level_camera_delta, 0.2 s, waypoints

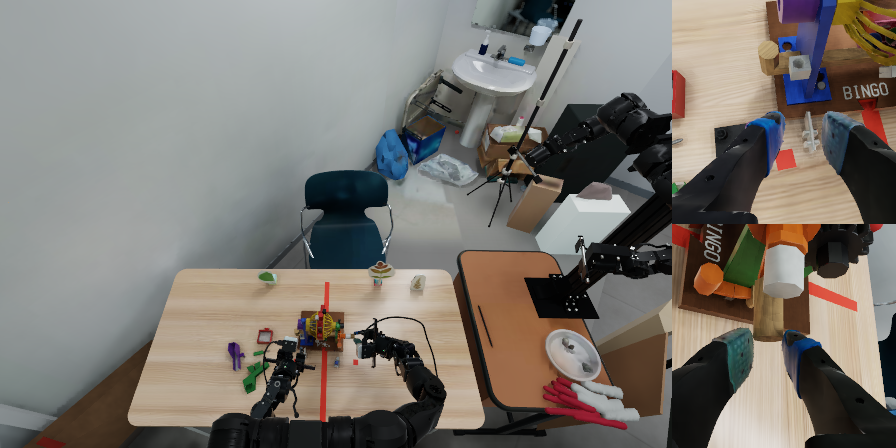R 62 1176 419, -75 50 44, 3 -64 77, 15. L -144 1160 370, 13 63 77, 99 -1 -16, 22. Camera 1273, -1 78 62, 100 1 0

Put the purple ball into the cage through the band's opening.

R500500500500500500485 L474527492498500501501
